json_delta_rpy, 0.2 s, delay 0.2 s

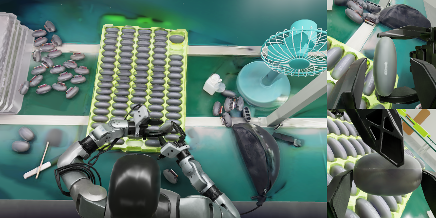R 278 -56 107, 82 55 -12, 51 -63 58, 70. L 279 -40 127, 14 -95 -28, -87 -25 42, 47. Camera 13 -45 1083, 33 0 -94, 5 -100 1

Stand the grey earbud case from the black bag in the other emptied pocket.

{"right": {"grip": 0.36}, "left": {"grip": 0.56}}
